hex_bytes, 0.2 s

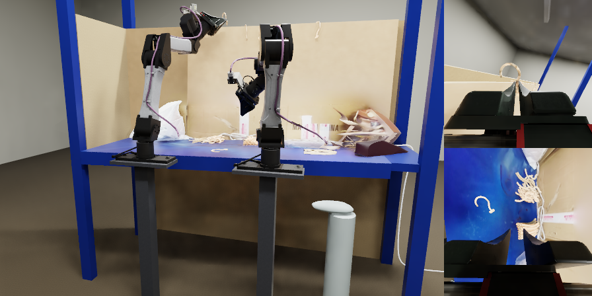R 87 103 1340, -63 61 47, 21 -45 87, 30. L 4 -303 1569, 60 -65 47, 26 -40 -88, 6. Camera 268, 0 19 98, 100 0 0

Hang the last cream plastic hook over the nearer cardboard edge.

7FA75C8AD90E831839A898017FA7FC80A7FC7FAFFF
